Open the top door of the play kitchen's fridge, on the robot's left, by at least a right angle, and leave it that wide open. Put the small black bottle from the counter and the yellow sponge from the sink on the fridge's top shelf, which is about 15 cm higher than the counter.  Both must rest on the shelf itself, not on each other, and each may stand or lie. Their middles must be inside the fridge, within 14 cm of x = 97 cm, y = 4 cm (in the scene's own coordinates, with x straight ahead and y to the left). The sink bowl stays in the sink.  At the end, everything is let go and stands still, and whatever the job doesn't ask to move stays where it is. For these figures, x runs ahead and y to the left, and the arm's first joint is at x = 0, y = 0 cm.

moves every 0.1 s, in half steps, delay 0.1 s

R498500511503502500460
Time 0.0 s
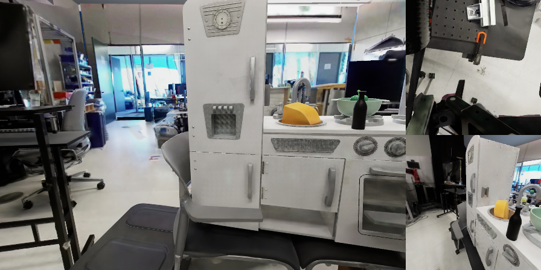C513 R558488296490598481415482451089e622392207

R493500522507504500460
R488500548514510500460
R481502570520514500470
R475502599529522499480
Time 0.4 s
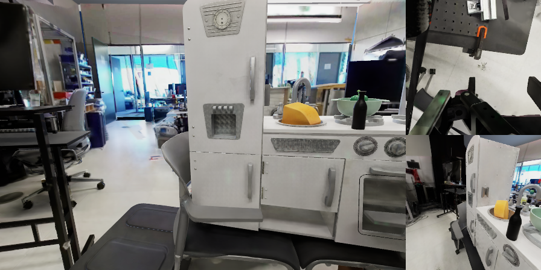C513 R557488300488598485414482452061e621392208

R471502621535526497490
R466502645542532497500
R459500662545534497500
R456500672548538498500
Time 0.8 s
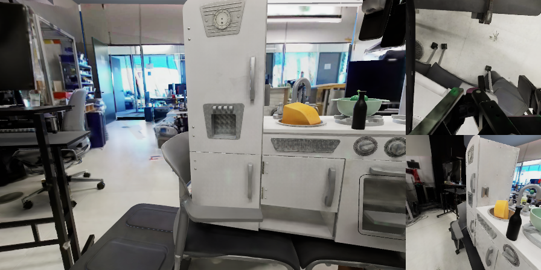C513 R552488319487599509408491462045e616390213

R453502679549538500500
R450502681552540500500
R448504682550540501500
R445504682550538504500
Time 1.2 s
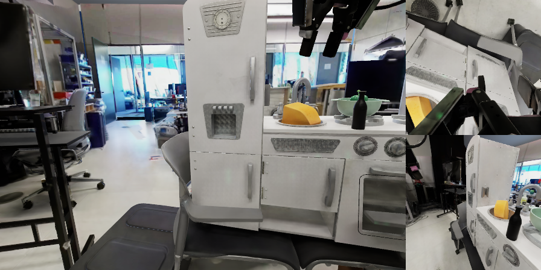C513 R546488345493592539402501480045e609390225

R445504674548536505500
R455504633533526506500
R456502627530524508500
R455496630533526508500
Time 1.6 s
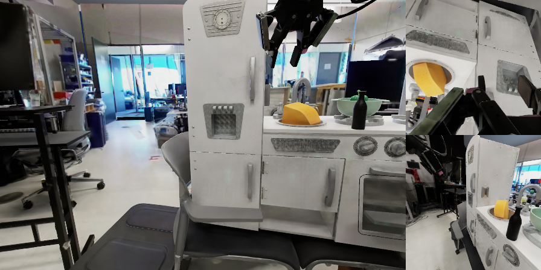C513 R541489363499583556400504494045e603391239

R459492628533524506500
R464496619531524505500
R470498595522520504500
R475496575518516502500
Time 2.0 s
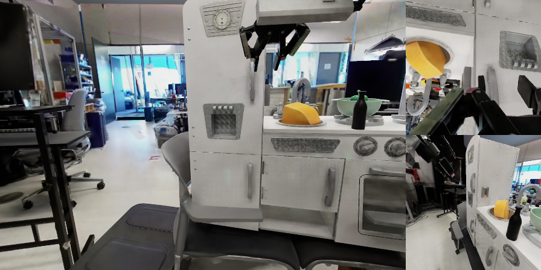C513 R537489378503573568400501504045e601394252

R482494550512510499500
R490494531509508499500
R495492521506506498500
R499492513503504498500
